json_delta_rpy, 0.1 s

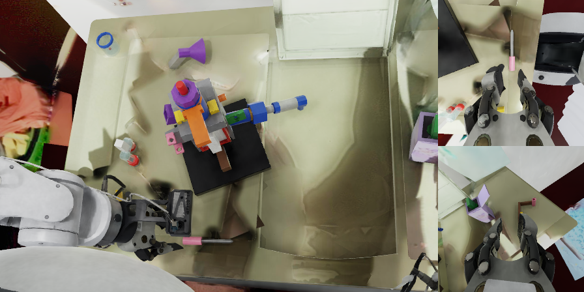R 265 -413 129, 81 -40 -43, -51 -84 -19, 32. L 208 75 43, 3 -44 -90, -100 -8 1, 26. Camera 105 -205 847, 31 25 -92, 11 -97 -23

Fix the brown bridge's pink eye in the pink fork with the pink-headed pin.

{"right": {"position": {"x": -2.2, "y": -0.6, "z": -14.0}, "rotation": {"roll": -0.5, "pitch": 4.1, "yaw": 0.1}}, "left": {"rotation": {"roll": 0.0, "pitch": -0.2, "yaw": 0.0}}}
